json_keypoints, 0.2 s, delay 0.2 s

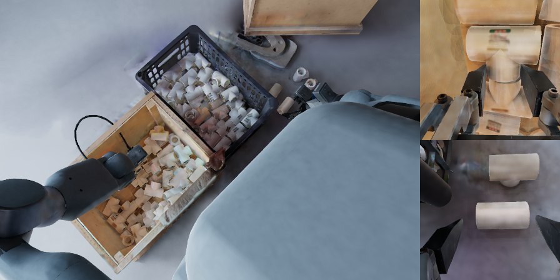R 175 -423 54, 50 8 -86, 14 -99 0, 78. L 418 135 25, 20 0 -98, -98 3 -20, 33. Camera 108 38 1188, 15 -15 -98, -70 -71 0
{"right": {"points": [115.1, -431.8, 158.1, 168.0, -374.1, 54.7, 182.0, -471.6, 54.3]}, "left": {"points": [393.9, 135.7, 142.3, 392.4, 136.4, 19.4, 444.4, 134.6, 30.2]}}

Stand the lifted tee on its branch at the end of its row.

{"right": {"points": [113.8, -419.2, 203.2, 165.7, -349.9, 106.4, 195.4, -445.0, 105.5]}, "left": {"points": [394.4, 134.9, 142.1, 408.9, 136.0, 22.6, 428.5, 135.3, 26.6]}}
